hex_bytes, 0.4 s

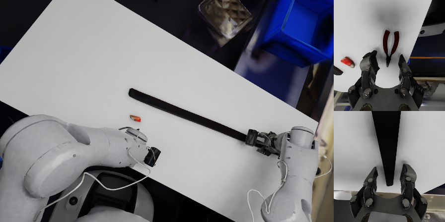R 660 932 21, 4 100 -1, 36 -1 93, 65. L 43 936 3, 0 100 0, -47 0 -88, 55. Camera 950, 22 96 17, 98 -22 0

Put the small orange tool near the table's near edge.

7ED7E06C88008008007677F57B96AA7EF80F7F28B3
